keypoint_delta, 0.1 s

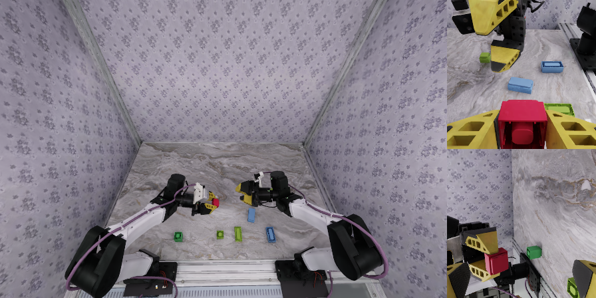R 92 717 390, -93 31 18, 32 95 1, 79. L -20 706 338, 96 29 4, 4 1 -100, 31. Camera 875, 2 73 68, 100 -3 0

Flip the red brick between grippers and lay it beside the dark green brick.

R527494511496550477537542469 L489501479477552506479554484
